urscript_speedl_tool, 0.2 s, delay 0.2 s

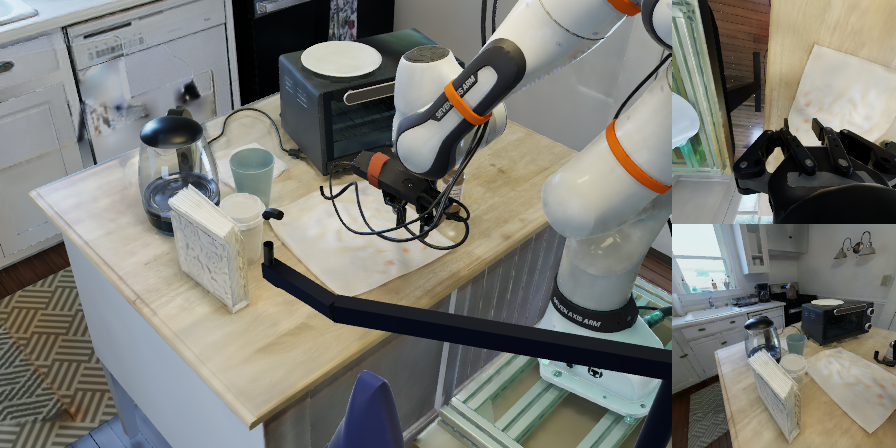R 138 817 1034, 1 100 4, -75 -2 66, 46. Camera 924, 0 62 79, 100 0 0

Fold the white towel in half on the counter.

speedl(in_tool([0.005, -0.003, 0.044, 0.00, 0.01, 0.11]), a=5)
rq_move(122)
